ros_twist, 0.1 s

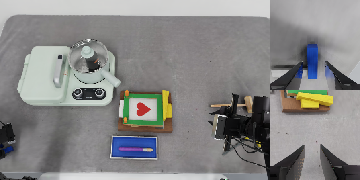R 237 -261 173, 45 37 -81, 89 -15 42, 22. L 149 479 26, 0 1 -100, -90 -43 -1, 30. Camera 8 12 849, 44 -2 -90, 1 -100 3

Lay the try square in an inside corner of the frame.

right_twist: {linear: {x: 0.000, y: 0.000, z: 0.000}, angular: {x: 0.00, y: 0.00, z: 0.00}}
right_gripper: {position: 0.023}
left_twist: {linear: {x: -0.005, y: -0.002, z: -0.011}, angular: {x: 0.00, y: 0.00, z: 0.00}}
left_gripper: {position: 0.029}
